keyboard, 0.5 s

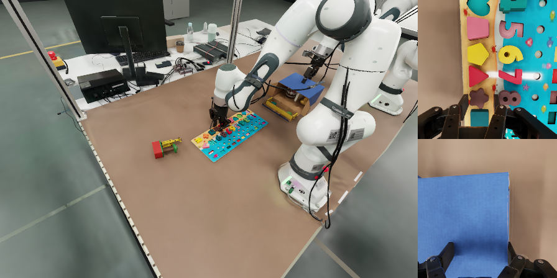R 690 635 1113, -17 97 -15, 73 23 65, 80. L 105 724 733, 0 100 0, 67 0 -74, 43. Camera 752, 6 75 66, 100 -8 0

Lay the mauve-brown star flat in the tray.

L> f5 x43
